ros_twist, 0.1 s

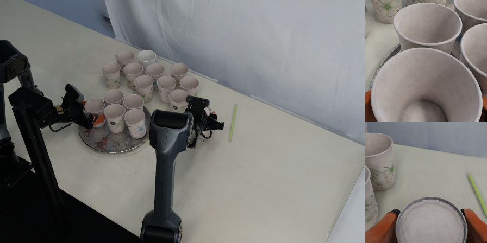R 485 -140 86, 88 23 -42, 25 -97 0, 55. L 318 197 57, 83 -28 -48, -32 -95 1, 74. Camera -496 -666 1215, 59 36 -72, 53 -85 0

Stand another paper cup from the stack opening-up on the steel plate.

right_twist: {linear: {x: 0.002, y: -0.007, z: 0.055}, angular: {x: 0.00, y: 0.00, z: 0.00}}
right_gripper: {position: 0.048}
left_twist: {linear: {x: -0.046, y: 0.024, z: 0.025}, angular: {x: 0.00, y: 0.00, z: 0.00}}
left_gripper: {position: 0.074}
